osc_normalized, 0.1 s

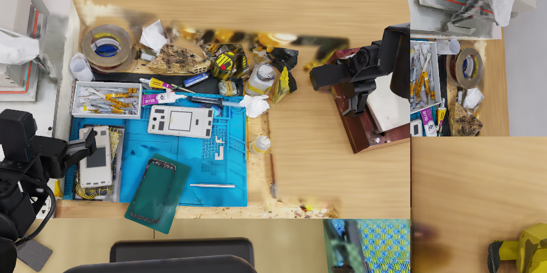R 484 -410 48, -1 2 -100, 98 21 0, 107. L 361 214 198, 81 -14 -56, -16 -99 2, 107. Camera 148 -24 852, 27 -5 -96, -2 -100 5

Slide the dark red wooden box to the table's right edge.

[0.028, -0.039, 0.002, -0.002, 0.000, -0.046, -1.00, 0.000, 0.000, 0.000, 0.000, 0.000, 0.000, -1.00]
